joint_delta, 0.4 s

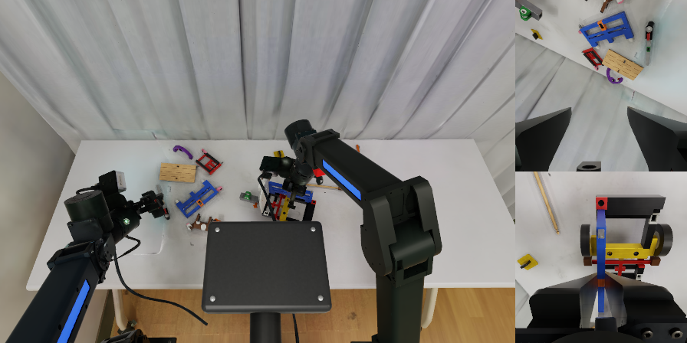R joints 20 124 92 -50 -9 -53, 407 -72 135, 10 18 -98, -96 28 -5, 8. L joints 16 70 32 -6 24 -12, 326 274 210, 75 -18 -63, -14 89 -43, 62. Camera 21 13 852, 52 1 -85, 2 -100 0

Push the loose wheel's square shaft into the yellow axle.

R517507472473472256492 L490483499489435478501
